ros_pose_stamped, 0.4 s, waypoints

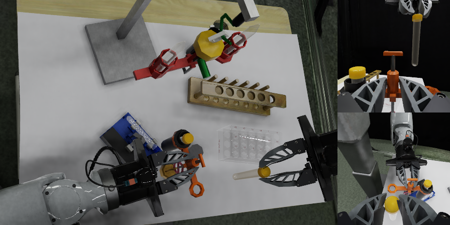R 192 -237 299, -15 75 -65, 98 19 0, 20. L 225 -143 184, 20 -98 6, -98 -20 0, 16. Camera 149 203 924, 22 -38 -90, -10 -93 37
right_pose: {position: {x: 0.1922, y: -0.2371, z: 0.2988}, orientation: {x: -0.576, y: -0.701, z: -0.267, w: 0.323}}
right_gripper: {position: 0.0201}
left_pose: {position: {x: 0.2252, y: -0.1433, z: 0.1837}, orientation: {x: 0.532, y: -0.433, z: 0.565, w: 0.458}}
left_gripper: {position: 0.0160}

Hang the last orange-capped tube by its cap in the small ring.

right_pose: {position: {x: 0.1742, y: -0.1579, z: 0.2900}, orientation: {x: -0.575, y: -0.702, z: -0.268, w: 0.324}}
right_gripper: {position: 0.0000}
left_gripper: {position: 0.0000}
